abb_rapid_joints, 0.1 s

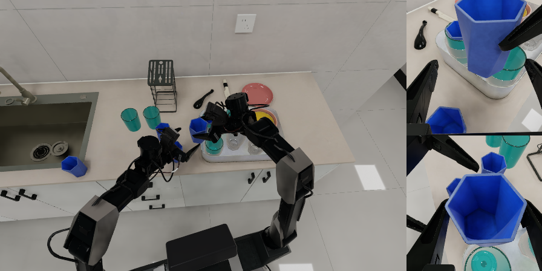R joints 17 109 -106 33 35 -26, 407 -120 225, 45 76 -46, 86 -50 2, 67. L joints -42 116 -90 -13 -15 7, 389 -74 199, 50 -83 -23, -86 -51 -1, 95. Camera -3 -3 869, 49 -16 -85, -28 -96 2
T_ROB_R: MoveAbsJ [16.8,108.7,-105.5,33.3,35.2,-25.6], vmax, fine, tool0;
T_ROB_R: g_MoveTo 67.0;
T_ROB_L: MoveAbsJ [-41.8,116.4,-90.2,-13.3,-15.2,6.9], vmax, fine, tool0;
T_ROB_L: g_MoveTo 95.3;

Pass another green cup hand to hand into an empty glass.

T_ROB_R: MoveAbsJ [15.5,108.3,-106.1,33.3,33.5,-24.0], vmax, fine, tool0;
T_ROB_R: g_MoveTo 25.9;
T_ROB_L: MoveAbsJ [-38.5,112.8,-83.0,-16.6,-13.1,6.2], vmax, fine, tool0;
T_ROB_L: g_MoveTo 96.1;
